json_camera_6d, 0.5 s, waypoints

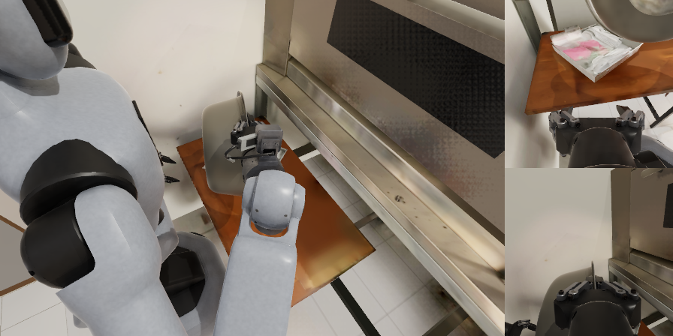R -18 -134 626, -16 -64 75, 99 -6 16, 6. L -284 14 946, 67 25 70, 34 74 -58, 90. Camera 807, 1 -61 -79
{"right": {"position": [-0.018, -0.134, 0.626], "rotation": [0.051, -0.768, -0.639, 0.986, -0.064, 0.156], "gripper": 0.006}, "left": {"position": [-0.284, 0.014, 0.946], "rotation": [0.666, -0.622, -0.411, 0.337, 0.743, -0.578], "gripper": 0.090}}

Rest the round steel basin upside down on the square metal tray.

{"right": {"position": [-0.013, -0.128, 0.656], "rotation": [0.469, -0.713, -0.522, 0.861, 0.239, 0.449], "gripper": 0.000}, "left": {"position": [-0.285, 0.014, 0.946], "rotation": [0.667, -0.621, -0.411, 0.337, 0.744, -0.578], "gripper": 0.090}}
